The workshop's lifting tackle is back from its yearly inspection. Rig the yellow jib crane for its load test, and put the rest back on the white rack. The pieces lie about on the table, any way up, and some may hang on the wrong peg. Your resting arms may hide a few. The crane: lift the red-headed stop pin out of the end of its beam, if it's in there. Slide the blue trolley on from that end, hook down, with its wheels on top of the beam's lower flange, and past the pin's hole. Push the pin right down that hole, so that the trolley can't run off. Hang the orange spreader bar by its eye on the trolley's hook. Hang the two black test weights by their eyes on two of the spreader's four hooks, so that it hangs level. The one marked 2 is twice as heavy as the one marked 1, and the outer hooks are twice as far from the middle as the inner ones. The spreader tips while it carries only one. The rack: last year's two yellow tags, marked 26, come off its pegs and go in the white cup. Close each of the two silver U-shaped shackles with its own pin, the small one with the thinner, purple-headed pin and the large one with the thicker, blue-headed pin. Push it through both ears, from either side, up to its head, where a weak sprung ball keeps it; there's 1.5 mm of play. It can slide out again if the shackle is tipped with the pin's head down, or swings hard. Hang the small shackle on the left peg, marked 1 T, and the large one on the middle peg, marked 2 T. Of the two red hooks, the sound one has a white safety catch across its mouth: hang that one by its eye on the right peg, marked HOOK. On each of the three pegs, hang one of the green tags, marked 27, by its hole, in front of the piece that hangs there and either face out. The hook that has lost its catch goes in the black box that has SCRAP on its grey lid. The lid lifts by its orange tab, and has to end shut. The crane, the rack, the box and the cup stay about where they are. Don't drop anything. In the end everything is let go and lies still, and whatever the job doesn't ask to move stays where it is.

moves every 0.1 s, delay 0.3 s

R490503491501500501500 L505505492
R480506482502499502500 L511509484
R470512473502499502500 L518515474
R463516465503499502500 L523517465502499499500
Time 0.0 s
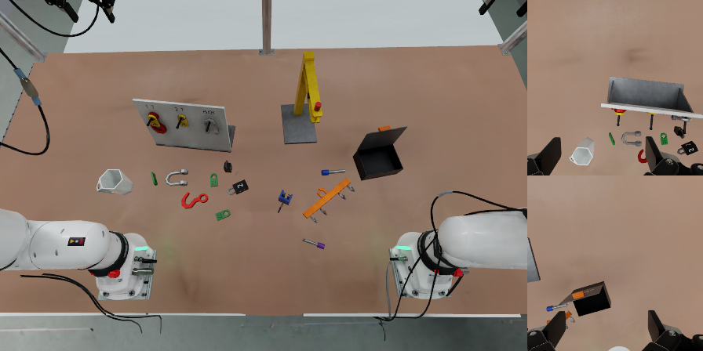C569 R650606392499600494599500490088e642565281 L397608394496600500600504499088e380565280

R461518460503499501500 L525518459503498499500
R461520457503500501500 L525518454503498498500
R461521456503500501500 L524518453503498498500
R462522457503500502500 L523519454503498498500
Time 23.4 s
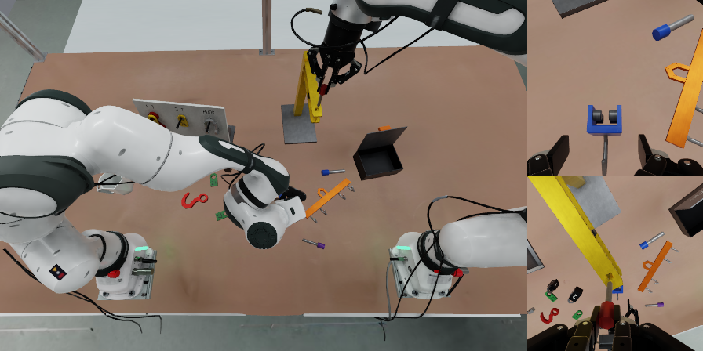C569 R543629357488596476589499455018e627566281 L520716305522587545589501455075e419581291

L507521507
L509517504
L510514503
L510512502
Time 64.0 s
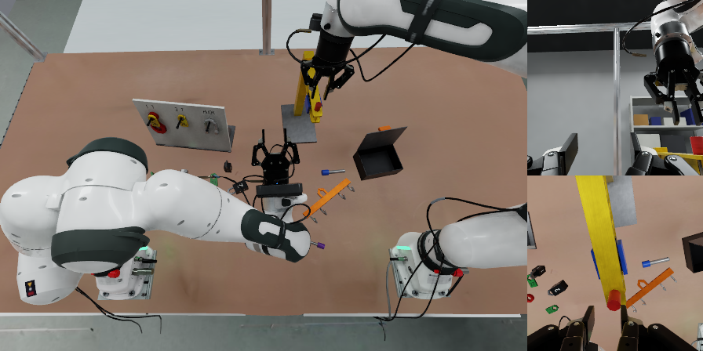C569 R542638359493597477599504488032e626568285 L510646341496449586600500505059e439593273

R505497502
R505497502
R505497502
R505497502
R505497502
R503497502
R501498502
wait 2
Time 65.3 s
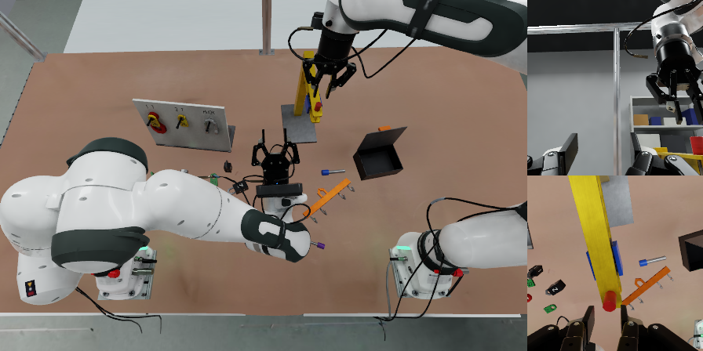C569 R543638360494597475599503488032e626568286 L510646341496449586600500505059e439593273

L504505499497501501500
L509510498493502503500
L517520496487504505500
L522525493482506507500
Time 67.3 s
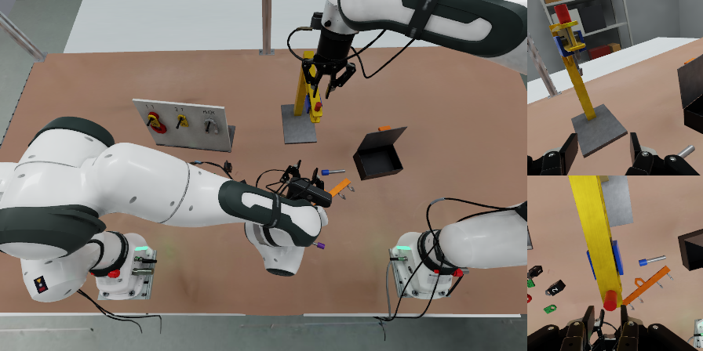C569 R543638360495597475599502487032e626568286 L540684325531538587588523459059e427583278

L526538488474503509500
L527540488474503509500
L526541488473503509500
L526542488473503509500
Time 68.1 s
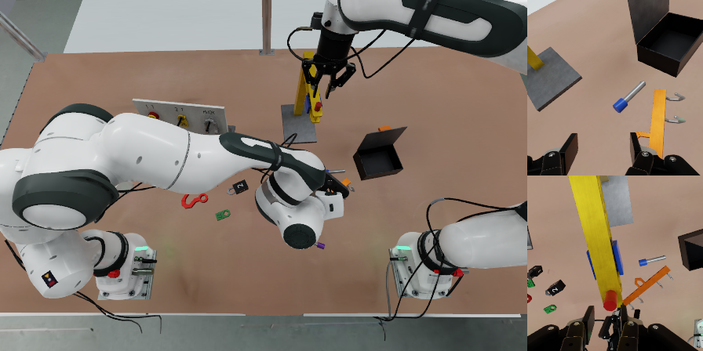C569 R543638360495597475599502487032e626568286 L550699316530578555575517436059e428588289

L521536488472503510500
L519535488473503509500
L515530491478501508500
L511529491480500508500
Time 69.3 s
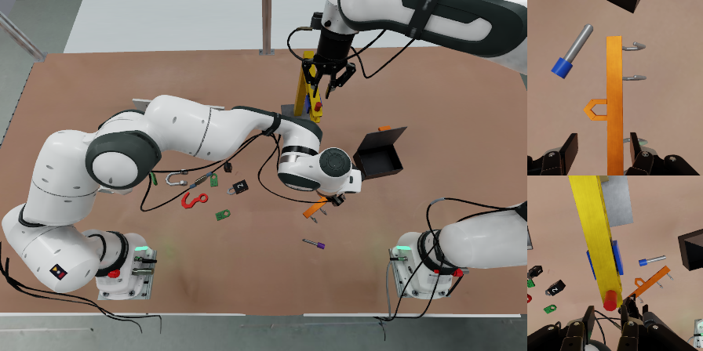C569 R543638360495597475599502487032e626568286 L557712309515599505560495420059e434608307

L501518490487498506500
L501516491489498505500
L500515492490497505500
L499514492492497505500
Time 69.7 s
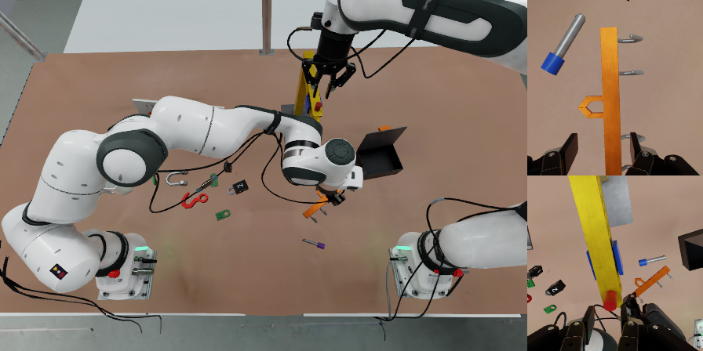C569 R543638360495597475599502487032e626568286 L558714309512599498559491419059e435613308

L498514492492497504500
L498514491493497504500
L498514491493497504500
L498514491493496504500
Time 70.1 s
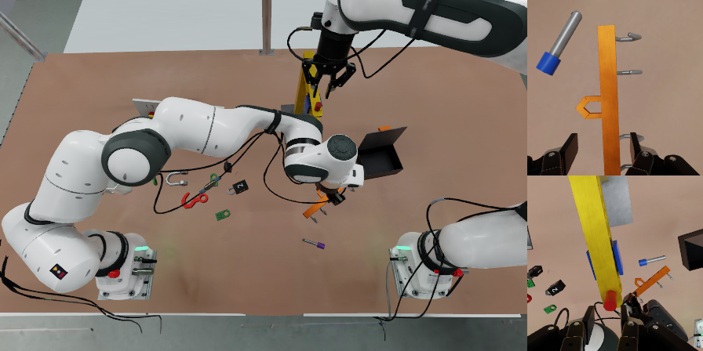C569 R543638360495597475599502487032e626568286 L558714309511599496558490419059e436615309

L498515492493496504500
L498515492493496504500
L498515492493496504500
L498515492493496504500
L498514492493496504500
L500513493494497503500
L502509495496498502500
L502505496497499501500
L502502497
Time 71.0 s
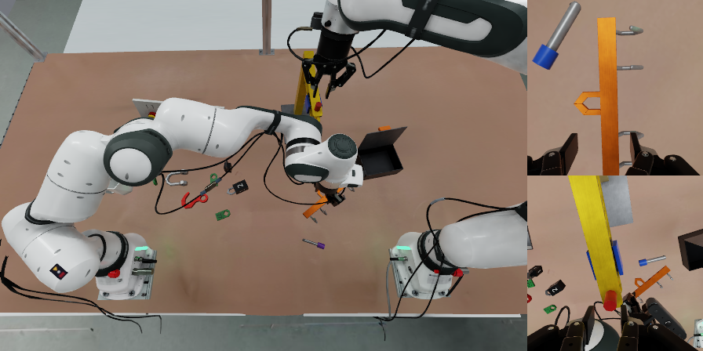C569 R543638360495597475599502487032e626568286 L557717308509599492560488421059e436616309

L501501498
L501501498
L501501498
L501501498
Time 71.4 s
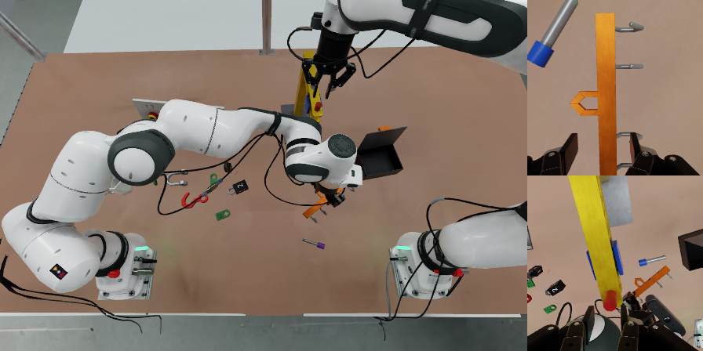C569 R543638360495597475599502487032e626568286 L558717308509599491560487421059e436618309

L500502498
L500502498
L500502498
L500502498
L500502498
L501509498
L502515499498499501500
L504521498
L504524499498500500500
L505523500
L505518502
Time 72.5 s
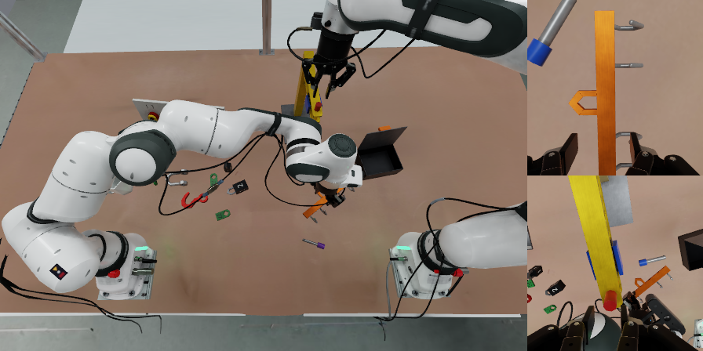C569 R543638360495597475599502487032e626568286 L557720307508599489561486422059e437619309

L506514503
L507512503
L507511503
L506510503
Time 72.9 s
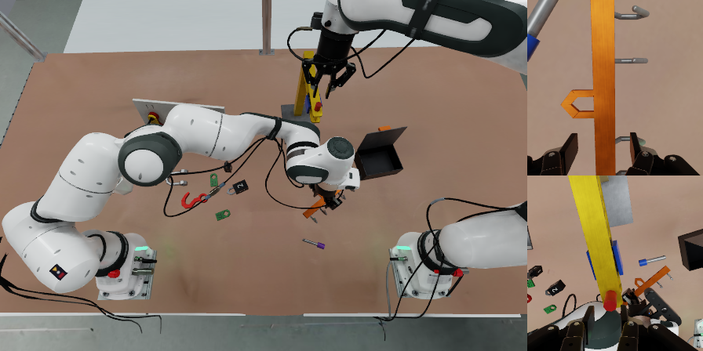C569 R543638360495597475599502487032e626568286 L557725306507599486561485422059e438623310

L506510503
L506510504
L506509504
L506508505
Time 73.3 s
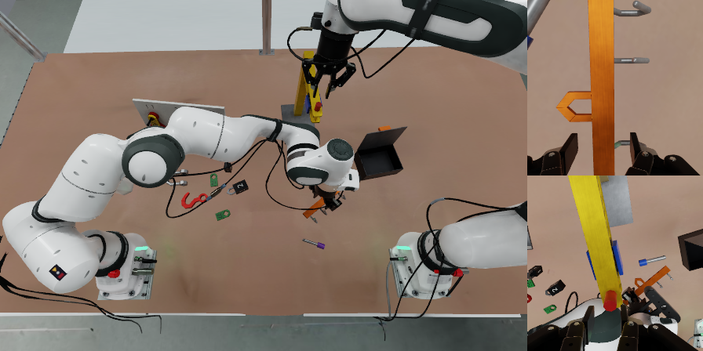C569 R543638360495597475599502487032e626568286 L557728305507599486561485422059e439624310

L506506505
L505505505
L505504505503500498500
L505504505503500499500
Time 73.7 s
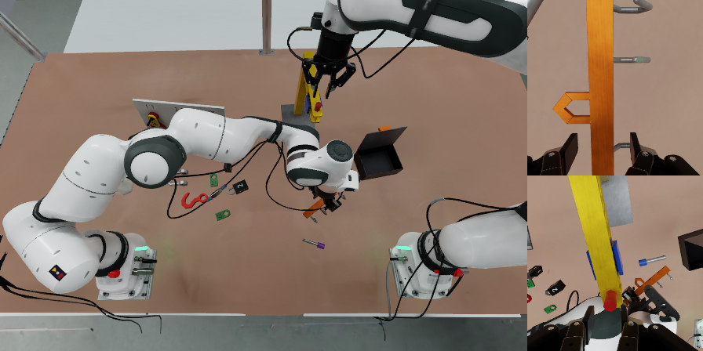C569 R543638360495597475599502487032e626568286 L558729305507599485561484422059e439625309

L505504505503500499500
L505504505503500499500
L504504505
L503504505
L503503505
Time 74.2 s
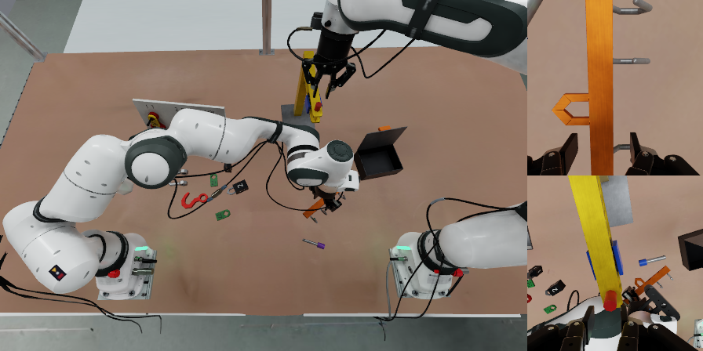C569 R543638360495597475599502487032e626568286 L558729305507599486561484422059e439626309

L503503504
L503502504
L503503504
L503503504
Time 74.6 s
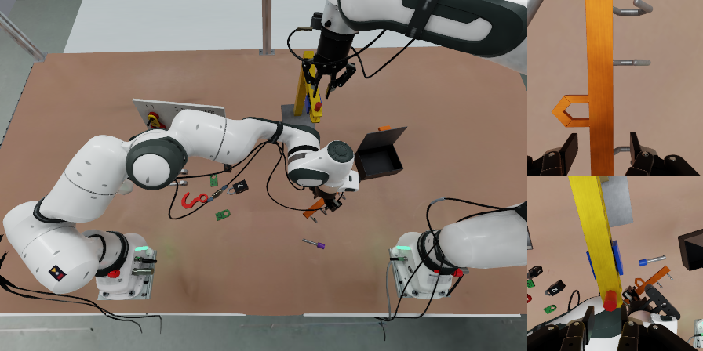C569 R543638360495597475599502487032e626568286 L558729305507599486561485422059e440626309

L502502504
L502502503
L502502503
L502502503
L502502503
L502502503
L501501502
L501501502
hold
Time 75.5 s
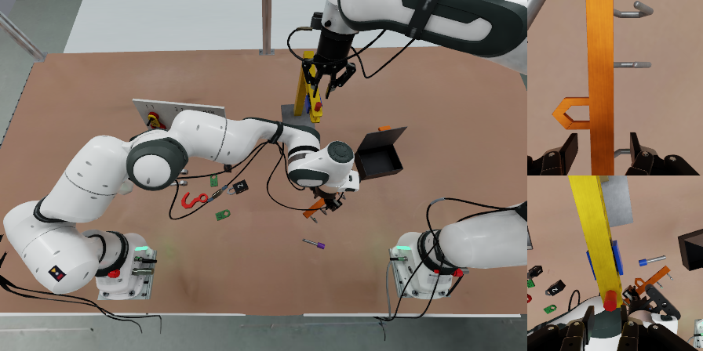C569 R543638360495597475599502487032e626568286 L559730306507599487561485422059e440626309

hold
L500500501500499499460
L501500501500499499460
L500496501500499500460
L499492501500499500460
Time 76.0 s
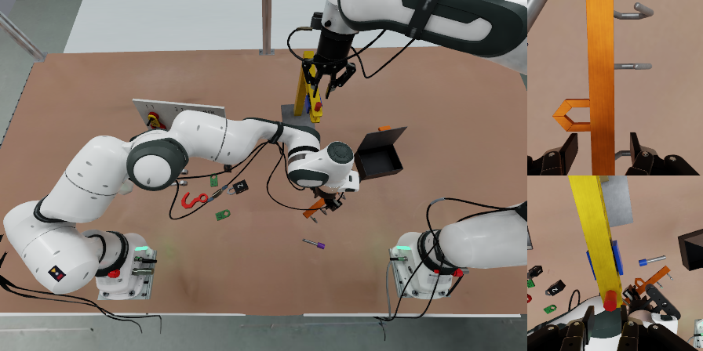C569 R543638360495597475599502487032e626568286 L559730306508599487561485422059e440626309

L499481501500499500471
L499471500500500500475
L498466500500500500475
L495464500500500501475
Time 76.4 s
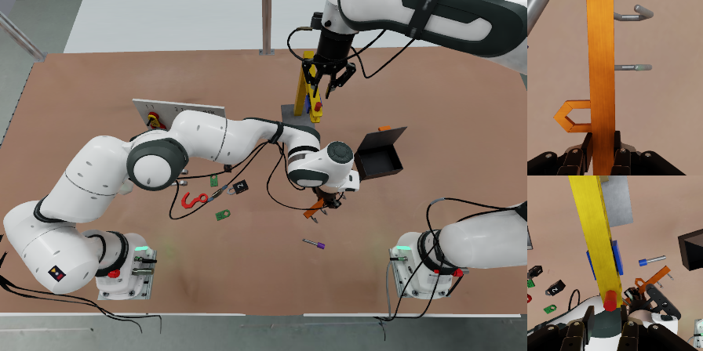C569 R543638360495597475599502487032e626568286 L559730306508599488561485422025e440626309

L491471501
L490479501
L489486500
L489489499
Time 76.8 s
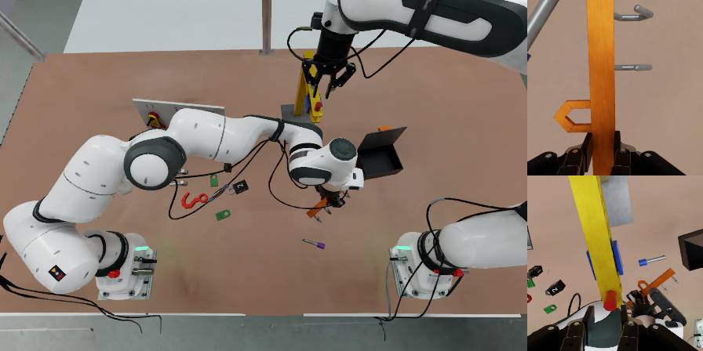C569 R543638360495597475599502487032e626568286 L562723306510599488560484422025e440624308

L489490498
L489490498
L489490498
L489490498
L489490498
L490490498
L492492498
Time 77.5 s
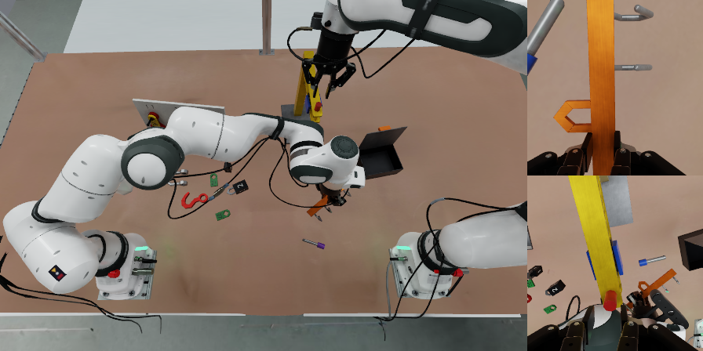C569 R543638360495597475599502487032e626568286 L561722307510599488560485422025e439623308

L493495497
L495498497
L497500496
L498501496
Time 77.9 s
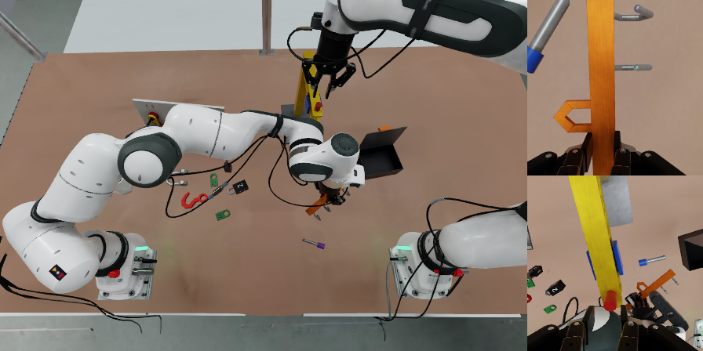C569 R543638360495597475599502487032e626568286 L560720307509599488560485421025e438622309

L499501496
L500500497
L500500498
L500499498
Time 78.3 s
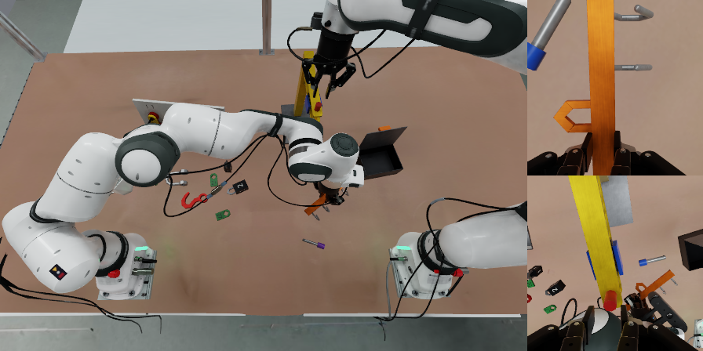C569 R543638360495597475599502487032e626568286 L559720307508599488560486421025e438621309

L500499498
L500499498
L501499498
L501500498
L501500498
hold
L500499504505500502490
L499498510509501504490
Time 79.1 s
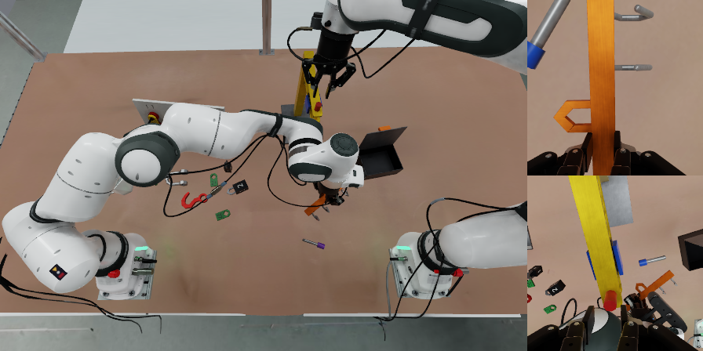C569 R543638360495597475599502487032e626568286 L559720307508599488560485421025e438621309

L497494515517503507490
L498490520523505508490
L499485525528506509490
L501481527530506509490
L500479530530507509490
L500478533530507508490
